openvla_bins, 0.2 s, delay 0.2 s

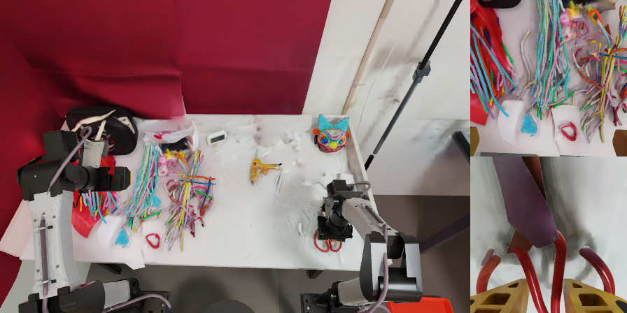R 314 276 956, 1 63 77, 99 8 -7, 23. L -357 61 782, 4 9 100, 100 -2 -4, 94. Camera 981, -2 -56 -83

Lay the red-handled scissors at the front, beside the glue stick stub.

128 129 130 128 128 128 55 128 128 128 128 128 128 255
